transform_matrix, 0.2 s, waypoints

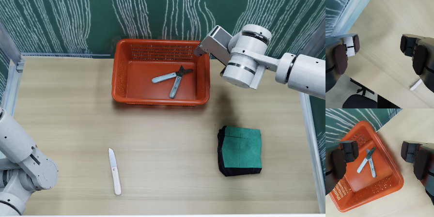R 697 -216 172, 39 7 -92, -58 -75 -31, 101. L 374 436 115, 0 1 -100, 64 -77 -1, 102. Camera 64 -37 1216, 40 0 -92, -1 -100 0
right matrix: 0.710 -0.583 0.395 0.697 -0.657 -0.750 0.073 -0.216 0.254 -0.311 -0.916 0.172; gripper: 0.101
left matrix: 0.767 0.641 0.000 0.374 0.641 -0.767 0.006 0.436 0.004 -0.005 -1.000 0.115; gripper: 0.102

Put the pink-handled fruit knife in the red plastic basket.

right matrix: 0.730 -0.554 0.400 0.699 -0.628 -0.775 0.072 -0.216 0.271 -0.304 -0.914 0.166
